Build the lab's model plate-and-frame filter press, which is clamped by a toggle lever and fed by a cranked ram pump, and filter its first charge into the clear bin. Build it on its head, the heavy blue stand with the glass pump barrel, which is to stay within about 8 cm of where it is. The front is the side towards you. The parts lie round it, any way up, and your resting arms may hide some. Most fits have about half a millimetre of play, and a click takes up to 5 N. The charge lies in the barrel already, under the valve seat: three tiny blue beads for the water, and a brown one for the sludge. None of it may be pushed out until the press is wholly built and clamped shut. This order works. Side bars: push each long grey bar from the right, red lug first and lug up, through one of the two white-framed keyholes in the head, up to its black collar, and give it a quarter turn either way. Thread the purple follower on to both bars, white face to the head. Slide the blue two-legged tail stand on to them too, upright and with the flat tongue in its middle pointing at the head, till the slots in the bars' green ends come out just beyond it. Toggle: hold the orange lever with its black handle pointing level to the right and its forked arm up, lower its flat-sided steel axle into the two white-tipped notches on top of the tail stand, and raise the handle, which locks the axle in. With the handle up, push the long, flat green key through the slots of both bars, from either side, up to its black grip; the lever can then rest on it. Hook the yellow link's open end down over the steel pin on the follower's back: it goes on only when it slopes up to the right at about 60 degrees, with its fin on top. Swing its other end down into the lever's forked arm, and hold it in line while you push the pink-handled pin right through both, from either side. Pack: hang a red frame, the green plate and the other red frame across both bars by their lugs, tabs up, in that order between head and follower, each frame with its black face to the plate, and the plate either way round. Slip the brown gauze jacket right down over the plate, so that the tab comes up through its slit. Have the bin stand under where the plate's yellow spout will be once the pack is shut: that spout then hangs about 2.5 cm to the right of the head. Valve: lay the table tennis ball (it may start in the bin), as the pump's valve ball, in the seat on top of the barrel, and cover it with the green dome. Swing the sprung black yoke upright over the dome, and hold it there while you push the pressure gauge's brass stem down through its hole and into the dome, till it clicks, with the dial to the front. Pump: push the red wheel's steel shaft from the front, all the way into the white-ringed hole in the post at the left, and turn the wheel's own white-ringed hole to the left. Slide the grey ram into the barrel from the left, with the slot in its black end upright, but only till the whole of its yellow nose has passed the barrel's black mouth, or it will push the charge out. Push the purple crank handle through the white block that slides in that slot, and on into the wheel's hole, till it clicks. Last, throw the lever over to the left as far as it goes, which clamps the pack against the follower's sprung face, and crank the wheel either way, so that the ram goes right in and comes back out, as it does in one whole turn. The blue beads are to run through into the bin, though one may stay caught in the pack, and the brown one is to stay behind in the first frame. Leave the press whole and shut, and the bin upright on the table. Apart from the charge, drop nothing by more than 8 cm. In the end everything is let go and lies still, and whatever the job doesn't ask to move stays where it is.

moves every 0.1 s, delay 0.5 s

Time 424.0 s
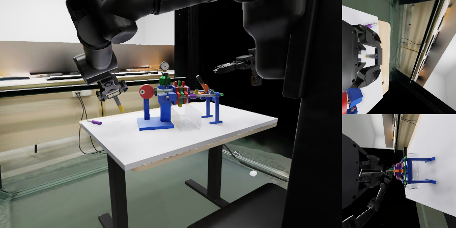C516 R548522507406526479522500403007e681463518 L430551504492548587587461530062e467482378

L506496482504500482490
L508496484505501483490
L510497485505501483490e503507498
L512498486504501482490
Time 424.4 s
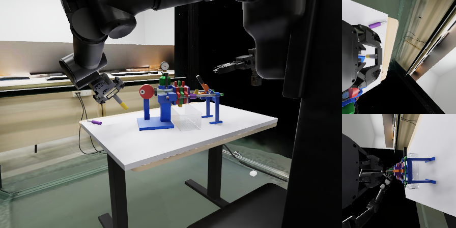C516 R548522507406526479522500403007e681463518 L431548497505541591574437524062e467479375

L515498487505501481490
L514497487505500482490
L515498488505501482490
L517499488505501482490
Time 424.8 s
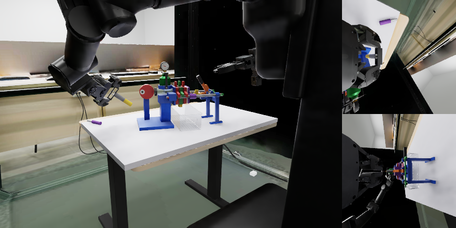C516 R548522507406526479522500403007e681463518 L435546490516531594556419518062e467479374

L519500493504501482490
L521501497504501483490
L515501500503501489490
L511502503501501494490
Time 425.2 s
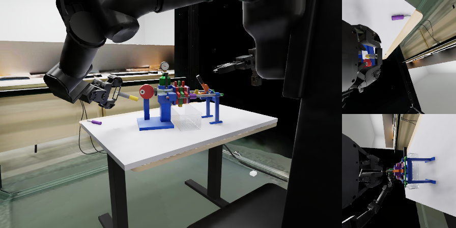C516 R548522507406526479522500403007e681463518 L441544485524519595534406510062e468482374

L509501505501500496490
L509500506501500496490
L509501505501500496490
L507501505
